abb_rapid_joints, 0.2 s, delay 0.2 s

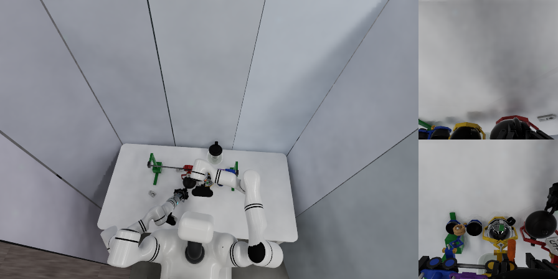R joints 91 100 -133 -71 63 89 -100, 403 -11 238, 34 -6 -94, 2 100 -6, 30. L joints -7 -106 137 100 8 -45 135, 372 106 80, 66 -25 -71, 36 93 0, 8. Camera -103 -35 1409, 54 1 -84, 6 -100 3
T_ROB_R: MoveAbsJ [91.5,99.7,-133.0,-71.0,63.3,89.5,-100.1], vmax, fine, tool0;
T_ROB_R: g_MoveTo 29.9;
T_ROB_L: MoveAbsJ [-7.0,-105.9,137.4,99.7,8.0,-45.4,135.2], vmax, fine, tool0;
T_ROB_L: g_MoveTo 8.4;

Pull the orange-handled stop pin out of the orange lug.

T_ROB_R: MoveAbsJ [90.2,100.9,-134.1,-69.4,62.0,87.5,-101.0], vmax, fine, tool0;
T_ROB_R: g_MoveTo 30.0;
T_ROB_L: MoveAbsJ [-12.3,-105.9,135.2,94.6,4.2,-43.7,135.4], vmax, fine, tool0;
T_ROB_L: g_MoveTo 0.0;
